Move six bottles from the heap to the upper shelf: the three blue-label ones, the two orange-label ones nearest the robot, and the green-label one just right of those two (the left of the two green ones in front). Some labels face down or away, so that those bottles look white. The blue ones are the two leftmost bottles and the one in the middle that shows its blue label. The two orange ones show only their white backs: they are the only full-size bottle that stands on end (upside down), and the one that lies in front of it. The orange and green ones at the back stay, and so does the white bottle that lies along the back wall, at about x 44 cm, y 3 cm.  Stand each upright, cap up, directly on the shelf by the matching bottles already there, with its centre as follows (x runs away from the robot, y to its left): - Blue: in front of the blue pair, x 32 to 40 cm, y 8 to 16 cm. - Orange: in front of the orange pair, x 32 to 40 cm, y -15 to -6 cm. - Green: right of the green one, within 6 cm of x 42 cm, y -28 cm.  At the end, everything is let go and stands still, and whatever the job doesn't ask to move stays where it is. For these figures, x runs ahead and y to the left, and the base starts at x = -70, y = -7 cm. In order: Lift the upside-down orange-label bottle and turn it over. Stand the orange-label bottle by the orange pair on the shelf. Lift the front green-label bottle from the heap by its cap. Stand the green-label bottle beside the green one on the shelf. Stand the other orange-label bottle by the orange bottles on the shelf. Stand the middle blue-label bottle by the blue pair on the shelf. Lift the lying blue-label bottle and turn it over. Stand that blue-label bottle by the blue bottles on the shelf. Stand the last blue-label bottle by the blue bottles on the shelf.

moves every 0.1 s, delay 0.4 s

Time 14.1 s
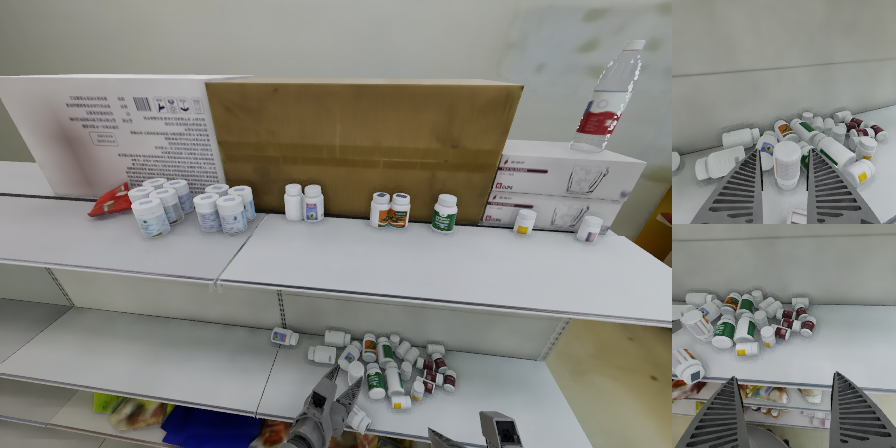C531 R570684326498574567600502500119e555594190 L509687362542537583589501454061e435610230 E500530

L512518516
L512519523500500499500
L510517524
L507513520
L505509516
L501504510
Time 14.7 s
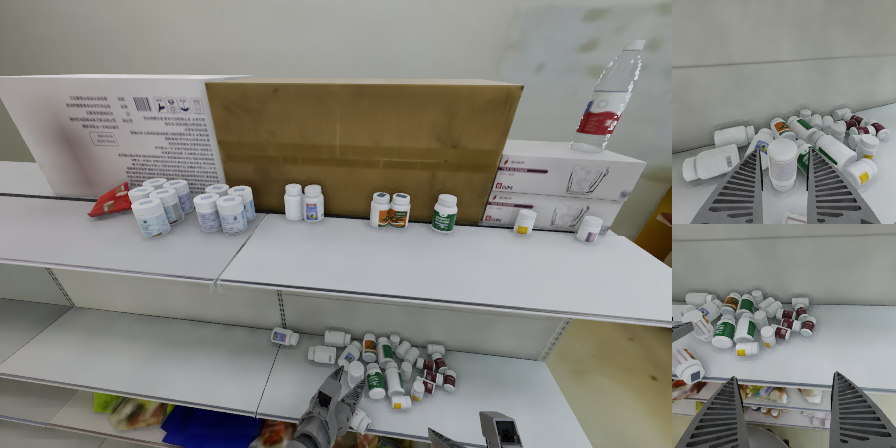C531 R570684326498574567600502500119e555594190 L512692365543538582589501454061e438610235 E500530

L499500506
L498500503
L498500502
L498500501
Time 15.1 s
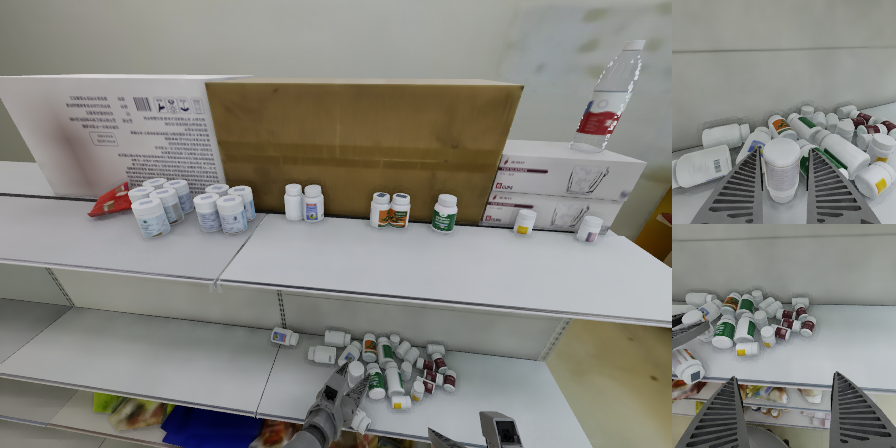C531 R570684326498574567600502500119e555594190 L516698371543537582588500453061e442611246 E500530

L498500501
hold
hold
hold
L499500500500499500460
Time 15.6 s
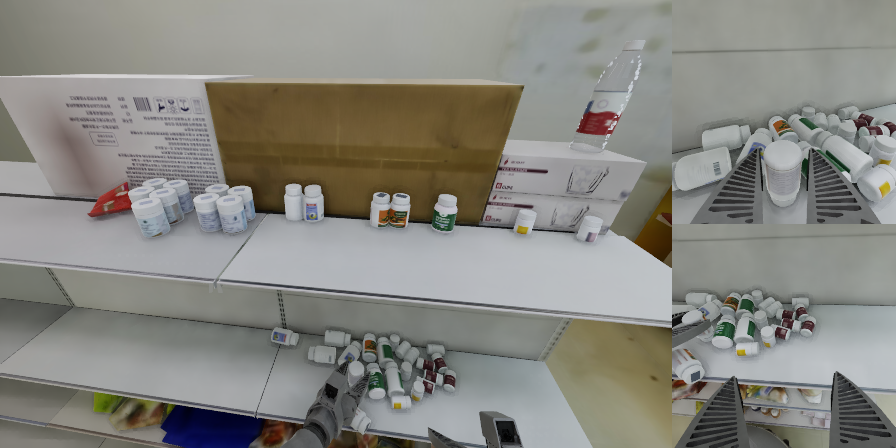C531 R570684326498574567600502500119e555594190 L516698372543537582588500453061e443611248 E500530

L499500500500500500460
L501500500500500500460
L501500500500500500460
L500500500500500500460
L500500500500500500460
